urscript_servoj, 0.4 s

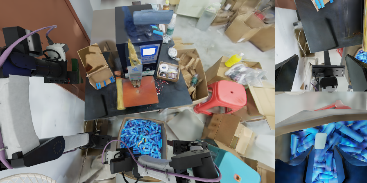R joints 101 114 60 -7 5 8, -66 97 -29, -1 48 -88, 100 3 0, 36. L joints 11 85 110 -87 4 9, 273 346 315, 47 2 -88, 2 -100 -1, 87. Camera 56 10 728, 39 5 -92, 6 -100 -3
servoj([1.7570, 1.9871, 1.0403, -0.1292, 0.0819, 0.1368]) # right
rq_move(151) # right
servoj([0.1886, 1.4845, 1.9254, -1.5237, 0.0747, 0.1528]) # left
rq_move(0) # left

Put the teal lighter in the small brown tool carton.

servoj([1.7579, 1.9871, 1.0399, -0.1179, 0.0819, 0.1349]) # right
rq_move(147) # right
